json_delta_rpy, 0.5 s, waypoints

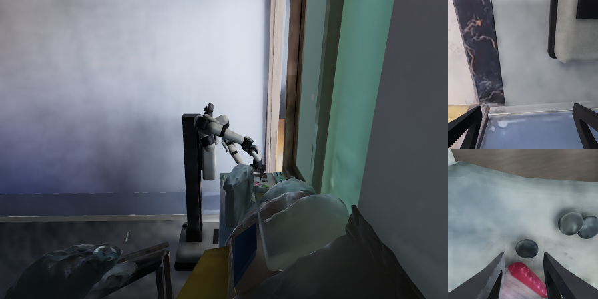R 347 -418 22, 0 -1 -100, 99 -17 0, 36. L 348 175 -421, -1 -1 -100, -100 1 1, 89. Base. Camera 157 -2054 815, -1 94 -34, 100 1 0

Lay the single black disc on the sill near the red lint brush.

{"right": {"position": {"x": 2.1, "y": 2.9, "z": -9.7}, "rotation": {"roll": 0.0, "pitch": 0.0, "yaw": 0.1}}, "left": {"rotation": {"roll": -0.1, "pitch": -0.1, "yaw": 0.0}}}
